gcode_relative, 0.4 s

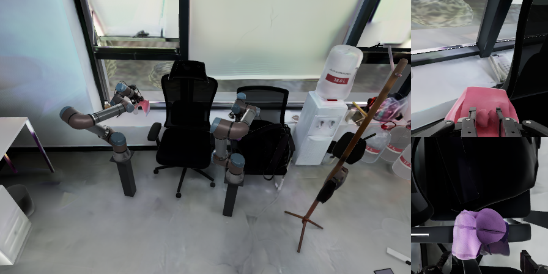R 401 -444 410, 0 0 -100, -98 -17 0, 88. L 412 443 498, 58 -27 -77, -17 -96 21, 27. Camera -1464 -446 1932, 73 11 -68, 19 -98 5

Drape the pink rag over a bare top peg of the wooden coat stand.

T2 G91 G1 X-89.2 Y-42.3 Z32.1 A-6.7 B-0.3 C-12.6 S0.1
